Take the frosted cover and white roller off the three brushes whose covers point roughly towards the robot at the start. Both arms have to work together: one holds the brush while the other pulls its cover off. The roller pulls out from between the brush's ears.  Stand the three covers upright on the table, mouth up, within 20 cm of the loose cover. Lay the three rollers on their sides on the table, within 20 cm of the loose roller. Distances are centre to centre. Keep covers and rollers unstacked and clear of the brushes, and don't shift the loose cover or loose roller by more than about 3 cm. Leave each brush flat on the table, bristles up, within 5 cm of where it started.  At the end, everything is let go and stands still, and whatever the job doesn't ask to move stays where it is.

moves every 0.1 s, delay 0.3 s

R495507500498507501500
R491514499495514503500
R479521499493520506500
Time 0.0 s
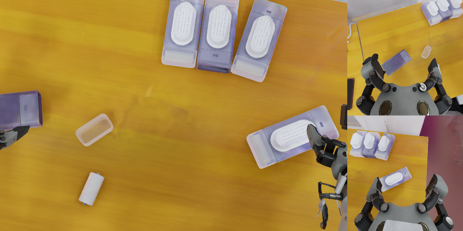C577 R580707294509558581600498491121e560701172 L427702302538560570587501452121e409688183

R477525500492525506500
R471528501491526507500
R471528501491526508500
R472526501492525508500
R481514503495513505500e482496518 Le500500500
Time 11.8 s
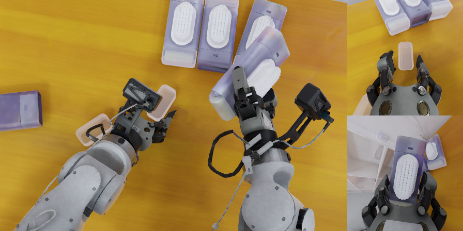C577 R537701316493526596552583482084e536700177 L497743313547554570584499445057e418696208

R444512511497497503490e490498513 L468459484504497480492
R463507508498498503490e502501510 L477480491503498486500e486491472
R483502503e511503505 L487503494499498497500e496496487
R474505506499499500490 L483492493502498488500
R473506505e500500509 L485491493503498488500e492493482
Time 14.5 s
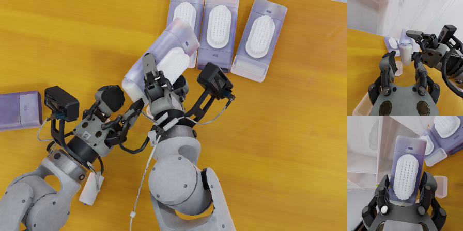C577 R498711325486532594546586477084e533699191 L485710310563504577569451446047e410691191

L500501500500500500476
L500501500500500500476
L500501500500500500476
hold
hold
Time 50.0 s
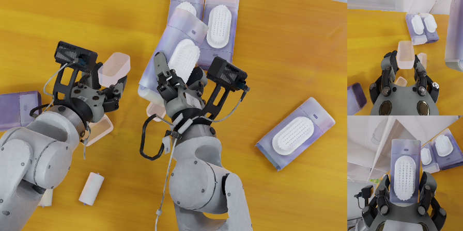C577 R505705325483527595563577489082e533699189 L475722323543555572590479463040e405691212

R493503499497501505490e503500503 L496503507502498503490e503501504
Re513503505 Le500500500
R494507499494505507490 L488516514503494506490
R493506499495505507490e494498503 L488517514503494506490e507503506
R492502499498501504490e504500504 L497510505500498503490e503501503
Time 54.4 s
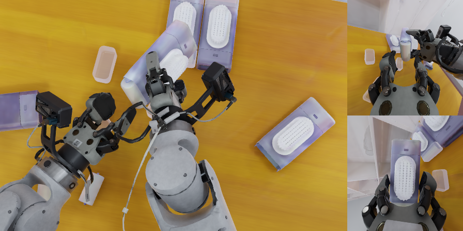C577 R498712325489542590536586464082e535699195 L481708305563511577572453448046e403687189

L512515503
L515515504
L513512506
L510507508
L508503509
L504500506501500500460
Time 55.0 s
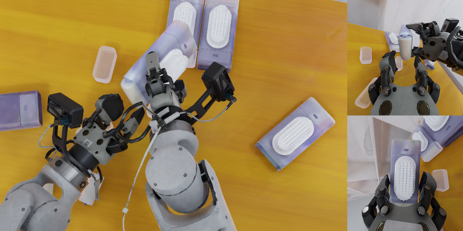C577 R498712325489542590535586464082e535699195 L485713306562512577572453449046e406689191

L502500502500500500460
L501500500500500500466
L500500500500500500474
L500500500500500500475
L500500500500500500475
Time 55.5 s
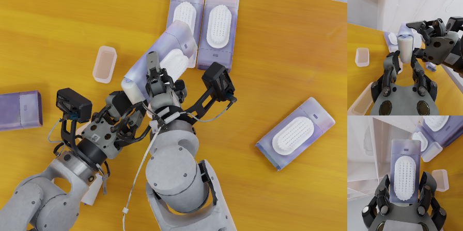C577 R498712325490542590535586464082e536699195 L488715308562511577572453449027e408691193

L500500500500500500475
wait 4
L499500499499500500490
L497499497497500499490
L497499496495502501490
L497499496493504504490
L497498496491506506490
L497498496490507506490
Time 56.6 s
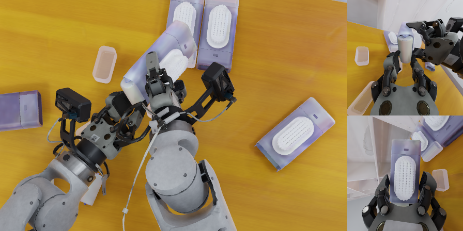C577 R498712325489542590535586464082e536699195 L487715308563513577572452450026e408691193

R502499501 L496496496490508507490
R503500501 L496496495489508508490
R504500502 L496495496488508508490
R504500502 L497495496488508508477
L497493501495504505494
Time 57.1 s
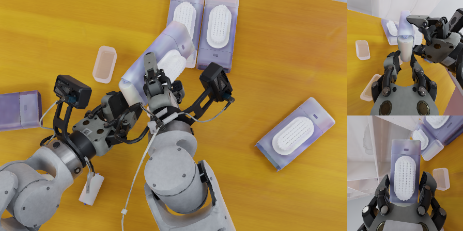C577 R497712324488542590535586464082e535699195 L485714306568534565572451450024e402689197

L500495502
hold
L500500500
hold
hold
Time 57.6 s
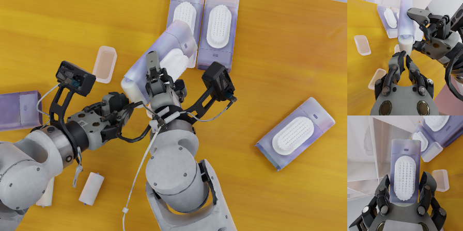C577 R498712325489542590535586464082e535699196 L484713305569547555572452450000e398688204

hold
L500500500500500500540
L500500500500500500540
L500500500500500500533
L500500500500500500513
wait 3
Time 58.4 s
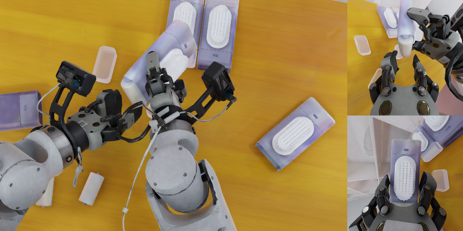C577 R498712325489542590535586464082e535699196 L484713305569547555572452450041e398688203

hold
L502502501506496496500
L504504501512493492500
L506512496514491489500
L506513496516489487500
L506513496512491489500
L506512497509493492500
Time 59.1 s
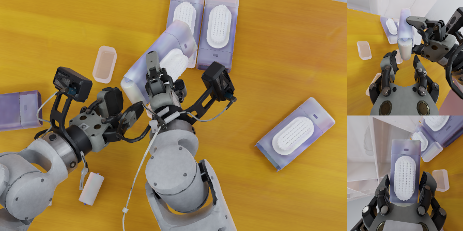C577 R498712325489542590535586464082e535699196 L485712307568533565572453449041e401689199

L507506503505496496500
L509507505
L506500506500500500460
L503500502500500500460
L501501500500500500471
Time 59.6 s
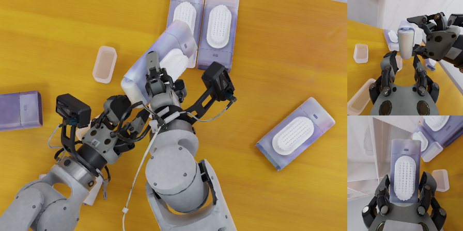C577 R498712325489542590535586464082e535699196 L488717307562511577571451450041e409691192

L501501500500500500471
L501501500500500500471
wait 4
L499500499500500500514
L499500498
L499500498
L499500498500500500492
L499500499500500500460
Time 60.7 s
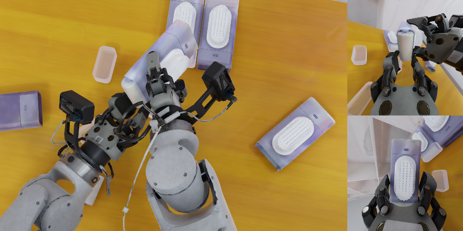C577 R498712325489542590535586464082e536699196 L489717308562511578571451450035e410692193

L499500499500500500461
L500500499500501500471
L500500499500501500471
L500500500500500500471
hold
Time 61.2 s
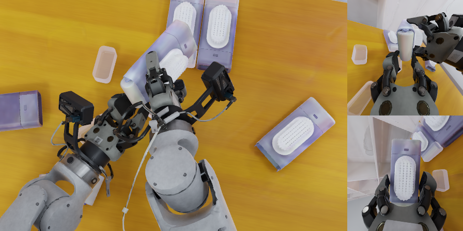C577 R498712325489542590535586464082e535699196 L488717308562511578571451450030e410691193

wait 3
L500500499500500500514
L499500497
L499500498
L499500499500500500492
L499499500500500500484
L499499500500500500487
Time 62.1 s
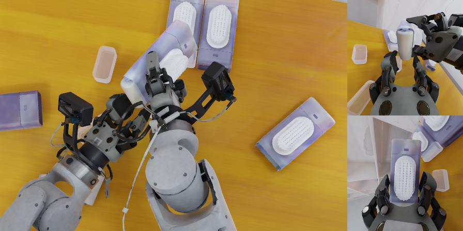C577 R498712325489542590535586464082e535699196 L488717307562511577571451450042e410691192

L499500501500500500494
hold
hold
hold
L501500501
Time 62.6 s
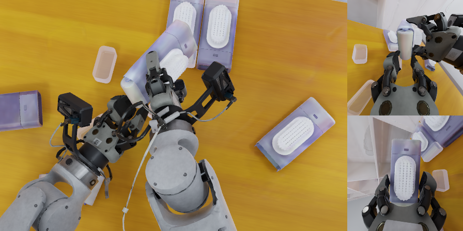C577 R498712325489542590535586464082e535699196 L488717307562511577571451450027e409691192

L502500502
L501500502500500500474
L501500501500500500474
L501500500500500500475
L500500500500500500475
L500500500500500500475
hold
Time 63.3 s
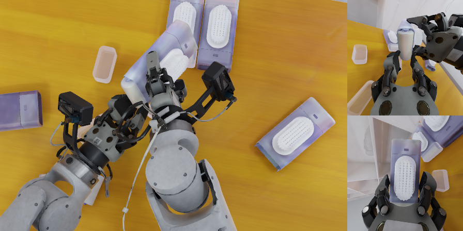C577 R498712325489542590535586464082e535699196 L488717307562511577571451450026e409691193

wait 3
L499500499
L498500498
L497500497499501501490
L497500497498502502490
L498500498
L499500498
hold
hold
L499500498498501501490
L498500497496502502490
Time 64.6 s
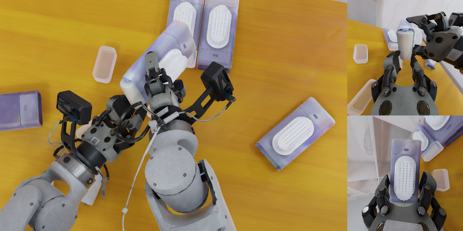C577 R498712325489542590535586464082e535699196 L488717307563513576571452449026e408691193

L498499497495503503490
L498499497495503504490
L498499497495503504490
R502499500 L498498497494504503490
R502499500 L498498497494504504490
L497497498494504505490
